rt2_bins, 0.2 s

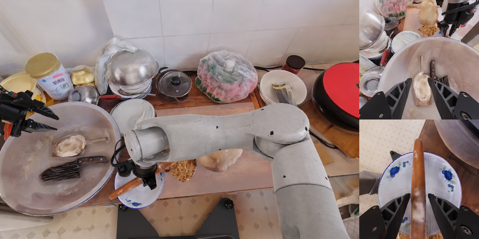R 288 96 62, -12 19 -97, 93 37 -4, 42. L 456 373 202, 0 -53 -85, -100 0 0, 36. Camera 95 -7 781, 50 -5 -87, -10 -100 0

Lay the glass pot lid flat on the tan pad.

0 128 128 128 128 127 128 116 128 128 128 128 128 128 139
